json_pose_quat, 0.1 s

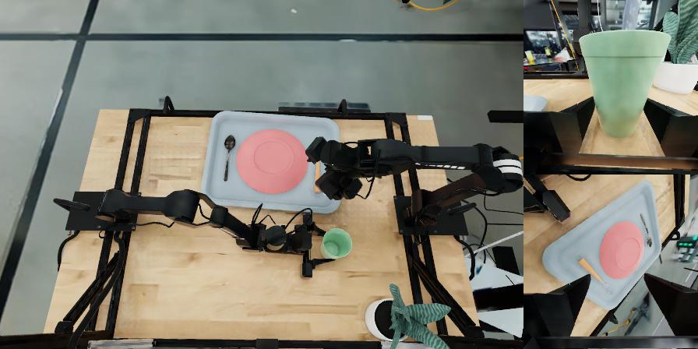R 92 -144 172, 32 42 -85, 51 68 53, 79. L -102 -188 38, -5 -100 -5, -100 5 0, 66. Camera -305 26 1031, 40 -1 -91, 1 -100 1
{"right": {"position": [0.092, -0.144, 0.172], "rotation": [0.090, 0.306, 0.911, 0.261], "gripper": 0.079}, "left": {"position": [-0.102, -0.188, 0.038], "rotation": [0.501, 0.499, -0.525, 0.475], "gripper": 0.066}}

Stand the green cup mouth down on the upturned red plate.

{"right": {"position": [0.091, -0.147, 0.179], "rotation": [0.089, 0.302, 0.912, 0.262], "gripper": 0.080}, "left": {"position": [-0.102, -0.189, 0.039], "gripper": 0.040}}
